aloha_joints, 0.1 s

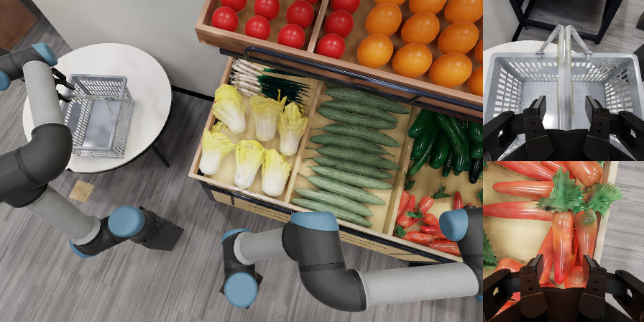R joints -236 -60 58 -97 -93 15, 517 -794 374, 5 -16 -99, -94 -33 0, 49. L joints -125 -69 74 -79 -116 122, 315 735 335, 21 -45 -87, -90 -44 1, 49. Camera 94 -199 1331, 29 16 -94, 48 -88 0
[-2.190, -1.209, 1.295, -1.387, -2.020, 2.125, 0.58, -4.115, -1.054, 1.006, -1.689, -1.617, 0.256, 0.57]

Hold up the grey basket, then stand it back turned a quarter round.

[-2.201, -1.217, 1.321, -1.416, -2.022, 2.116, 0.58, -4.116, -1.039, 1.006, -1.703, -1.618, 0.256, 0.58]
